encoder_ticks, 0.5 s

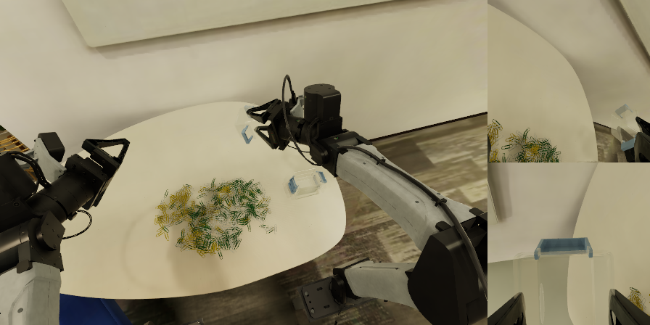R joints 4 79 56 -2 -31 72, 409 -115 241, 74 57 -36, -24 -27 -93, 57. L joints 15 64 62 -31 41 -35, 338 206 297, 79 -47 -41, 2 -64 77, 98. Camera 12 27 701, 52 -14 -84, -27 -96 0
2093,2946,2686,2026,1695,2873,57,2222,2774,2759,1695,2513,1649,98

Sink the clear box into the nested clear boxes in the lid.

2097,2855,2697,1777,1962,2950,53,2252,2855,2985,1297,2315,1912,98
